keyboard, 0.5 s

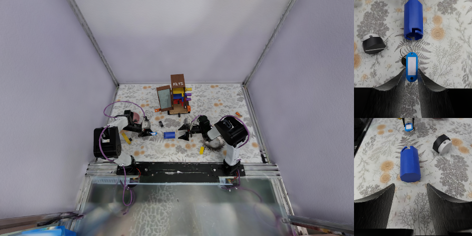R 2 910 413, -98 18 1, 2 6 100, 65. L -198 893 409, 86 52 3, 3 0 -100, 22. Camera 957, -2 86 51, 100 2 0

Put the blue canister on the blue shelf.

R> a6 f7 s1 q1 L> d1 f1 s2 x22
